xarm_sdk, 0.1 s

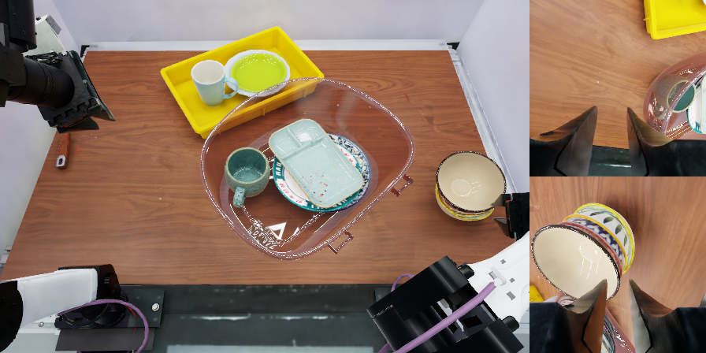R 141 -425 139, 46 -30 -83, -88 -6 -47, 21. L 267 288 263, 57 -6 -82, 31 -91 28, 29. Camera -122 4 722, 51 1 -86, 0 -100 -1
right.set_servo_cartesian([141.5, -425.1, 139.3, -150.6, -17.1, -95.4])
right.set_gripper_position(208)
left.set_servo_cartesian([266.9, 287.8, 263.3, 161.0, -30.0, 28.8])
left.set_gripper_position(285)

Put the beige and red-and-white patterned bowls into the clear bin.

right.set_servo_cartesian([146.3, -424.2, 130.3, -150.8, -17.2, -95.8])
left.set_servo_cartesian([266.7, 287.8, 263.2, 161.1, -30.1, 28.7])
left.set_gripper_position(276)
